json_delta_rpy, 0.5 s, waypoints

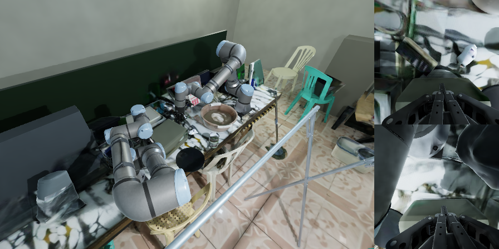R -87 -386 875, -1 7 -100, -98 -18 0, 1. L -142 -82 866, 1 -7 -100, 98 18 0, 0. Camera 629 -682 1720, -56 49 -67, 66 75 1

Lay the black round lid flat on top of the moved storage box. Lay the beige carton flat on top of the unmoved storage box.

{"right": {"position": {"x": 42.8, "y": 41.3, "z": 75.8}, "rotation": {"roll": -1.8, "pitch": 0.3, "yaw": -24.6}, "grip": 0.18}, "left": {"position": {"x": -21.9, "y": 17.5, "z": 70.1}, "rotation": {"roll": 0.6, "pitch": 0.3, "yaw": 8.8}, "grip": 0.46}}
